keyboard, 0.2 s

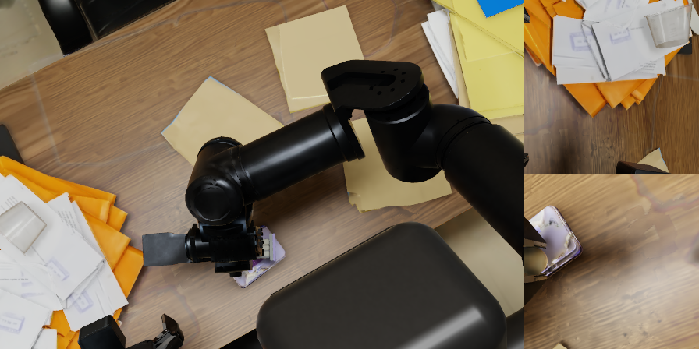R -37 1104 58, 8 100 2, -6 -1 100, 25. L -200 1024 -72, -23 82 53, 92 -1 40, 106. Camera 1157, 0 99 16, 100 0 0

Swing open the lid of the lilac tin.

R> d1 f10 s2 x13
